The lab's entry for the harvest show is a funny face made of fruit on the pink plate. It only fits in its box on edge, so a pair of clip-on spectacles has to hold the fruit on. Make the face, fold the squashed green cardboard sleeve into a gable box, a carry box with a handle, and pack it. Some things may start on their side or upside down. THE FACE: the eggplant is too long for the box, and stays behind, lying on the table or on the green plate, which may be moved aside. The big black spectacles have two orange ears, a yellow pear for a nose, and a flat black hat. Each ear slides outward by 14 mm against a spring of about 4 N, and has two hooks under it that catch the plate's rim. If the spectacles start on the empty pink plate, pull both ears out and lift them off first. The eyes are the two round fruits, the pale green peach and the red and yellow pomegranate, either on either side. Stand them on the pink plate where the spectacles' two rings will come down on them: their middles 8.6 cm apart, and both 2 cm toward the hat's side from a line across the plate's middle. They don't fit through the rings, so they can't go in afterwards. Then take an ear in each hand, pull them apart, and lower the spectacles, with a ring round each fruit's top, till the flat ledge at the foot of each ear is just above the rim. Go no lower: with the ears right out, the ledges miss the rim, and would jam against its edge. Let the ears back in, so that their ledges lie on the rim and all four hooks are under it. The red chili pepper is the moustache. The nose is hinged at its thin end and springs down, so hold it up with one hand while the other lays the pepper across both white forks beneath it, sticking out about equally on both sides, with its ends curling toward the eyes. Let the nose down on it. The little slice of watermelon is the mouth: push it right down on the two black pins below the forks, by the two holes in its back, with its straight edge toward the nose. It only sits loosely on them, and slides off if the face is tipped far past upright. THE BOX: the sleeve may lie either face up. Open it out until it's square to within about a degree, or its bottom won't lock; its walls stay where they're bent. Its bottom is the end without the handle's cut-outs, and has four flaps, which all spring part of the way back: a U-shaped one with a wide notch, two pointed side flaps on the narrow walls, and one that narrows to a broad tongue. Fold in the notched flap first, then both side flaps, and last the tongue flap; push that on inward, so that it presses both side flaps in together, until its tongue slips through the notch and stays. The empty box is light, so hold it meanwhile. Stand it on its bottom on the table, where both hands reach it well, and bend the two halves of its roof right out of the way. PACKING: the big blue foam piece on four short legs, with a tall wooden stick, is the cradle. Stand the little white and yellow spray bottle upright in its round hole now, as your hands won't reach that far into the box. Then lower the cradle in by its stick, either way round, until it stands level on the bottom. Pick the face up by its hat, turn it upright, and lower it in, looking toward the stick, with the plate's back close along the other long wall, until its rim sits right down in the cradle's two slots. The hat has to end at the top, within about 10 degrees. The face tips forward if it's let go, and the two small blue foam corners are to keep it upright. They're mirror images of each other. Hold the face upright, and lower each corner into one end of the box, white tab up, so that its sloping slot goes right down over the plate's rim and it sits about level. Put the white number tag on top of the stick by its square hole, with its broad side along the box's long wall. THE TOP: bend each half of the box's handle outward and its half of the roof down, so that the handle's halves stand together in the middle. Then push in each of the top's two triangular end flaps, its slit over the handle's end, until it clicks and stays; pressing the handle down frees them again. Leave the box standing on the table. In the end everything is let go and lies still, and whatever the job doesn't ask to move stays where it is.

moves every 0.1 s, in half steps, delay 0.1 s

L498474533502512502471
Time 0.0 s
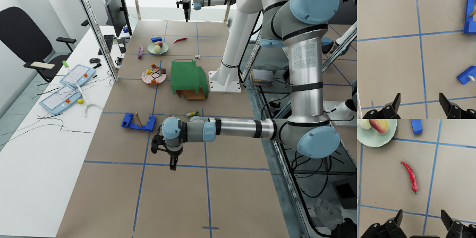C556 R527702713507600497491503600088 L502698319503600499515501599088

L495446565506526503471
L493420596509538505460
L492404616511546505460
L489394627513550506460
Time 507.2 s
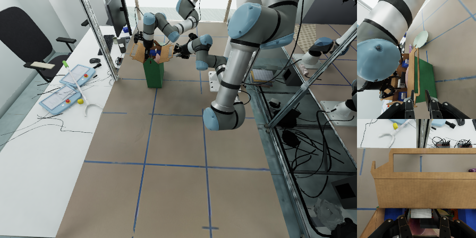C556 R442693526480598502504499600058 L499672511441561553570571496029

R514330498
R503318510496486499500
R501358510496486499500
R491356519494474497500
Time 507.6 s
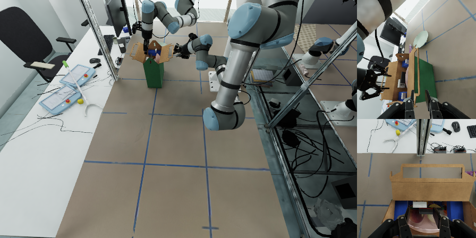C556 R442674526480598501503500600058 L499672511441561553570571496029

R479354527491462495500
R468340535489452493500
R461326540487446492505
R468364531489456493505
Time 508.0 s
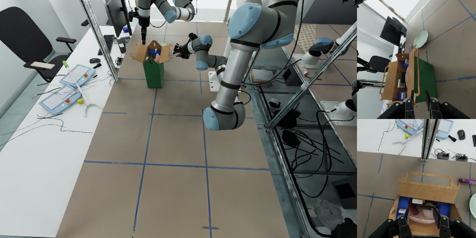C556 R440657529483598495489503599058 L499672511441561553570571496029

R466360533487454494505
R464356535487452492507
R461342540487448492500
R458328544486444490500
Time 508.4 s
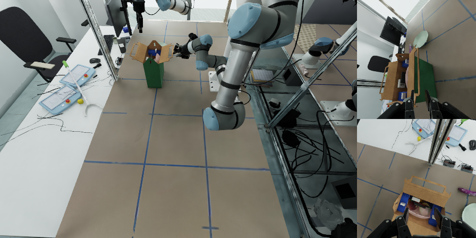C556 R436639533488598487469509595063 L499672511441561553570571496029

R466364535489456493500
R466360535489454493500
R475400524491468495500
R482432517494478497500
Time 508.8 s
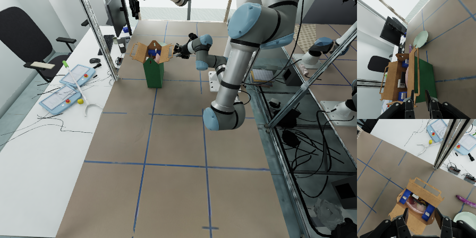C556 R431621538495598480451515586064 L499672511441561553570571496029

R489460510496488499500
R495480505498494498500
R498490502
R498496500
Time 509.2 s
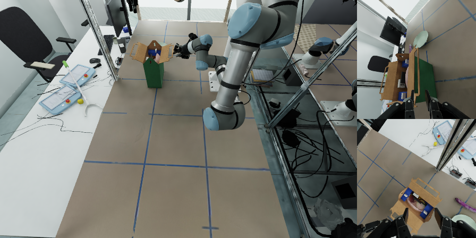C556 R430614539497597478445517582064 L499672511441561553570571496029

hold
hold
R494508499498496500500
R480532499494484501500
R462568499488468500500
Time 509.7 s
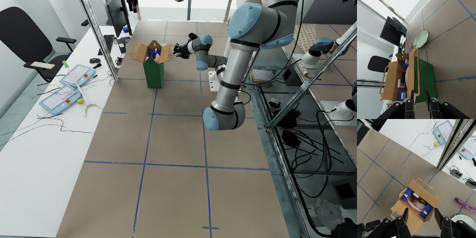C556 R429614539498597477444517581064 L499672511441561553570571496029

R442612504482452500500
R429654512474434502500
R426690522466422503500
R434714535460412505500
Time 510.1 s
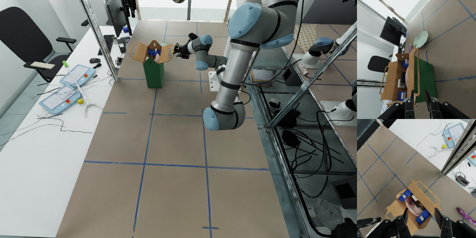C556 R423625540502596471431522569064 L499672511441561553570571496029

R447726552457408508500
R467724565455410510500
R484708573457418512500
R500678571463432511500
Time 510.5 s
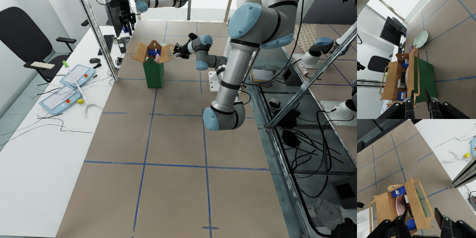C556 R415650545512590457411529534064 L499672511441561553570571496029

R508636559471448508500
R510592541480466505500
R509556525488480504500
R506534513494490501500
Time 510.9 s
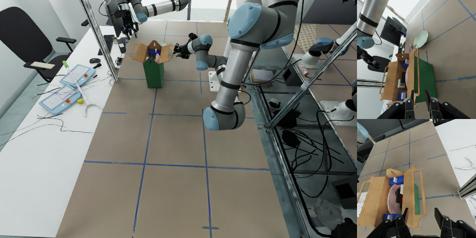C556 R415667552520584450404528508064 L499672511441561553570571496029

R505520505
R504514501
R504510499
R504510499
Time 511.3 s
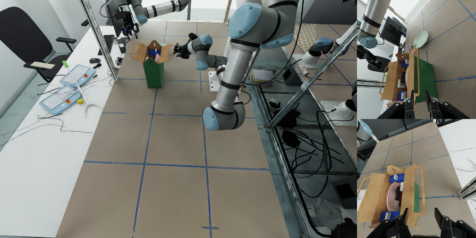C556 R415669553521583449404527505064 L499672511441561553570571496029

R504508499
R504508499
R504508499
R504508499
R504508499
R504508499
R504506499
hold
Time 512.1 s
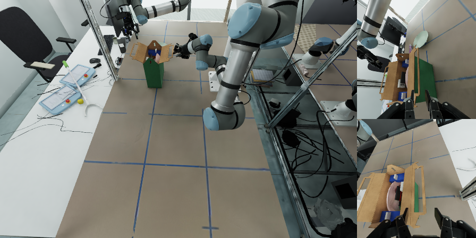C556 R416670553521583449404528505064 L499672511441561553570571496029

hold
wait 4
R501508492 L497504505
R504516485 L493508507
R507526477 L489512512
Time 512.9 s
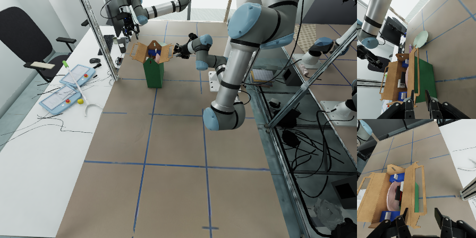C556 R416671553522583449404528505064 L499672511441561553570571496029

R508532473 L486514514
R510534468 L484516514
R510536468 L482516517
R510536468 L482518517
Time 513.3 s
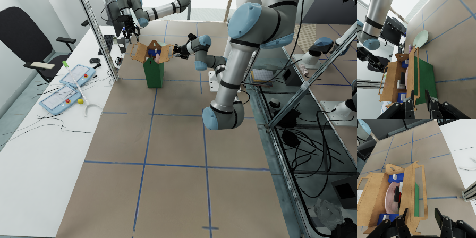C556 R417675550522583449404528505064 L498674513441561553570571496029

R509528475 L486514514
R505520481 L482518517
R502512488 L480520519
R501506492 L477524521500502500500
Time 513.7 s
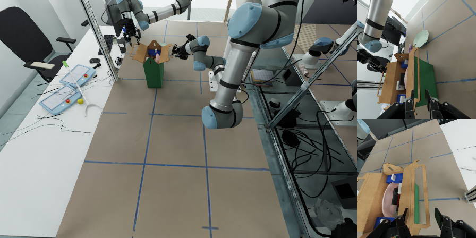C556 R418678548522583449404528505064 L496676514441561553570571496029

R499502494 L473528524
L477524521
R506498497500500500487 L484516514
R512496496500500500487 L489510510
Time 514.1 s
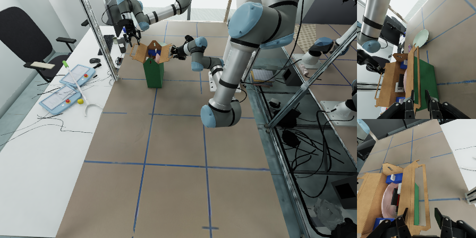C556 R418679547522583449404528505064 L493679517442561553570571495029

R514484498501500504476 L491500505500500500490
R512474500501500508476 L488494504500500500490
R510474501501500508483 L488492502500500500490
R510468501501500510481 L484480502500500488490
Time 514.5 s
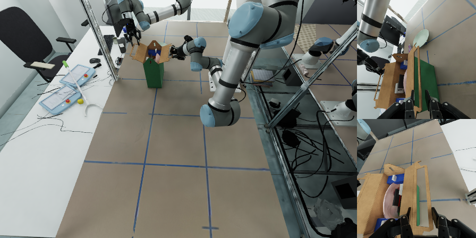C556 R420677546521583449404527505048 L492679518442561553570571495026

R512462502502500512487 L482468500499500476495
R515456504502502514486 L478458501499500466500
R519452505500502516486 L476450501499500460500
R525452505500502516486 L472448502498500456495
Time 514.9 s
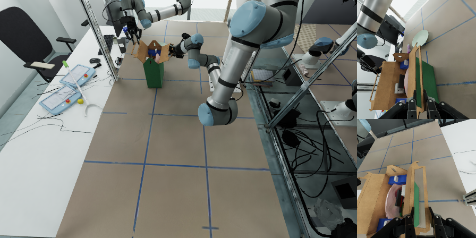C556 R422673546517584449403522504034 L490676518447566553576565495018

R531454504500502516489 L468448502498500454500
R537458503500502518488 L464450501498500454495
R539460503502502518491 L458454502498498454495
R541466502502500516490 L458458502496498456500
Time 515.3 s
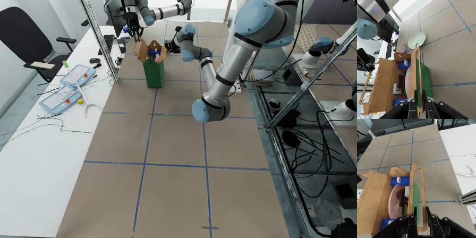C556 R425667546511585449401515505023 L486670518460575553587550494015

R540472501502500514492 L458464502497498460500
R540480499502500512495 L460470501497500464500
R540484499502500512500 L460474501497500466500
R540486499502500512500 L460476501497500466500
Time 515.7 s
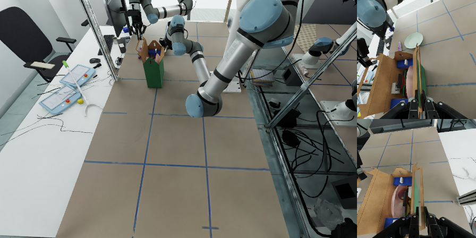C556 R430664546505586450401509505015 L481666518474582551594534494012

R540490499501500510500 L460480501498500468500
R542492498499500510500 L458482502498500468500
R542494498499500510500 L456484502500500468500
R542496498499502510500 L458486502500498470500
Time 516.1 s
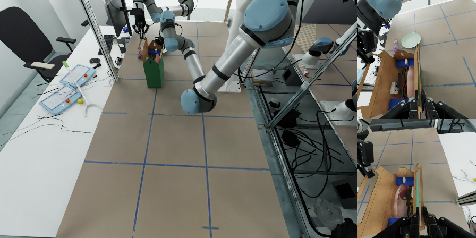C556 R435662546501587450400504505014 L477664519485585551598521493012

R532498500501502508500 L456490502500498470500
R520498499501500506500 L456492502498498468500
R512500500 L458494502498500470500
R504500501500500502486 L468496502499500478488
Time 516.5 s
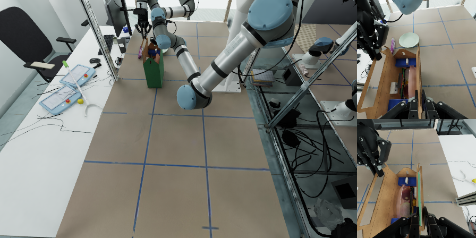C556 R439662545498587450400501505014 L472663519496586550599508494012

R502502502500500502486 L478496501500500484488
R500502502500500500486 L486496500499500492488
L492498501
R500500500500500500494 L496498501
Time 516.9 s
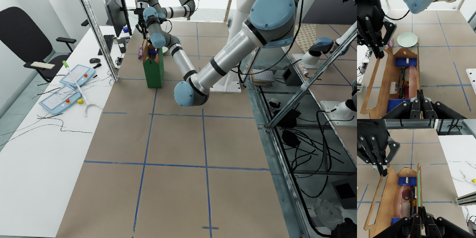C556 R440662546498587450400500505006 L469663519503587550600500494004

hold
hold
hold
hold
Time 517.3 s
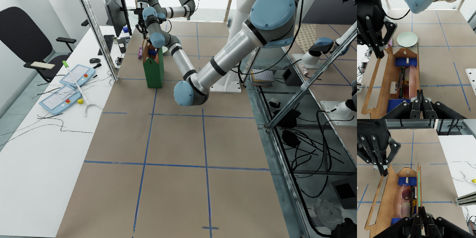C556 R440662546498587450400500505005 L468663519503587549600500494004

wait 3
R504502499499500496496 L494500501501500504496
R508502499499500494496 L490500499501500506496
R518506500501500490496 L480504501501500510496
R526508498500500488496 L474506502502500512496
R530512500500500488496 L470512502502500512496
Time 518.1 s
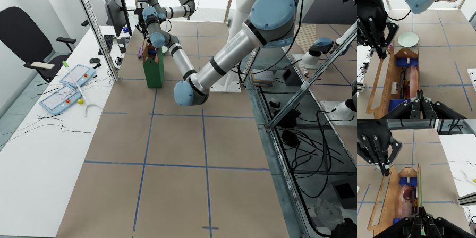C556 R441662546500587450400502505005 L467662519501587550600502494004

R534514497500500488496 L468516500502500512496
R536518497500500486497 L468522500502500512496
R534522497498500486497 L468526502500500512496
R526518498499500490497 L476524501499500510496
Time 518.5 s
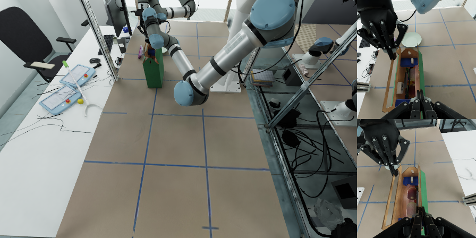C556 R444663545504587450400507505004 L463663519497586550600507494004

R524520499499500490497 L480524501499500510496
R522520499499500490497 L484526500501500510496
R520518497499500492497 L486524500501500508496
R518520498501500492497 L488526502501500508496
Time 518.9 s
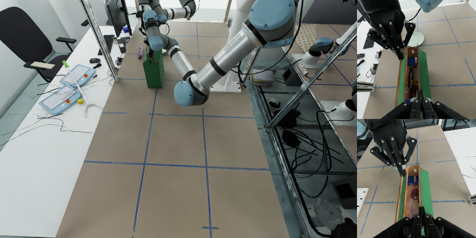C556 R447666545508586450401512505004 L460666520493586550599512494004

R516520498501500492497 L488526502501500508497
R514520498501500492497 L490524501501500506496
R512520498499500492497 L492522501501500506496
R510518499499500492497 L494522501
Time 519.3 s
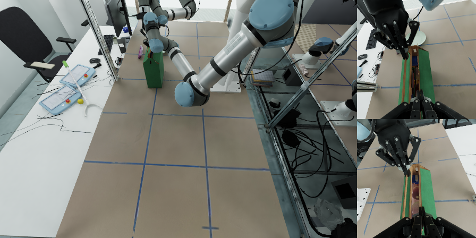C556 R449668545510586450401515505004 L458668520490586551599515494004

R510518499499500492497 L496520501501500506497
R508516499499500494497 L496520501
R508516499 L498520500
R506514499499500496497 L498518500501500504496
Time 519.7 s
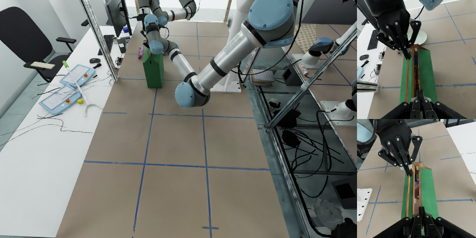C556 R450670545513585450402517505004 L457670520488585551598517494004

R506512499 L498518500
R504510497 L500516500
R504510497499500496497 L500514500498500502497
R504510497 L500514500
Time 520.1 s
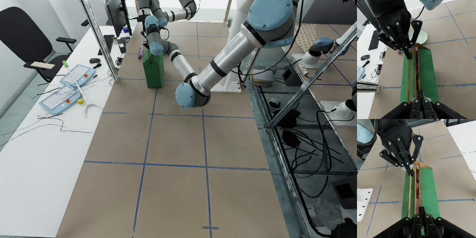C556 R451671545513585449402519505004 L457671520487585551598519494004

R504510497 L502514500498500502496
R504508497499500496497 L502514500
R504508497 L502514500501500504496
R504508497 L502514500
